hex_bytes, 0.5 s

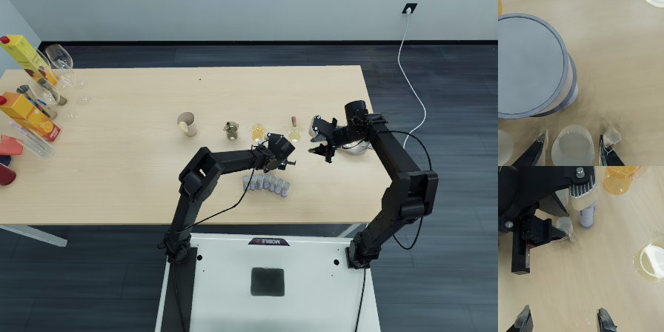R 217 808 506, -64 74 18, 28 1 96, 44. L 86 937 524, 12 84 53, 98 -1 -21, 36. Camera 957, -1 88 47, 100 1 0

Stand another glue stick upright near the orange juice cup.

8047FF8078008008007FA8EF8076247FE7FD80794D
